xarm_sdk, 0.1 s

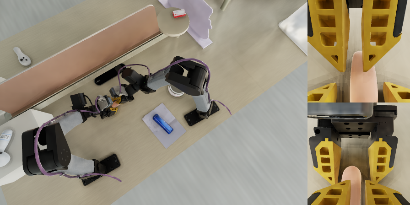R 282 80 41, 0 89 -46, 100 0 1, 11. L 276 106 14, 1 -84 -54, -100 -2 1, 46. Camera 2 3 800, 22 -12 -97, -47 -88 1
right.set_servo_cartesian([281.7, 79.5, 40.5, 179.0, -62.8, 90.8])
right.set_gripper_position(105)
left.set_servo_cartesian([275.8, 105.9, 13.9, 178.7, -57.6, -88.0])
left.set_gripper_position(421)

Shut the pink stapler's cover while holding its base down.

right.set_servo_cartesian([279.0, 77.4, 47.5, 181.3, -62.4, 88.9])
right.set_gripper_position(273)
left.set_servo_cartesian([273.6, 108.3, 15.3, 178.4, -57.5, -87.7])
left.set_gripper_position(439)
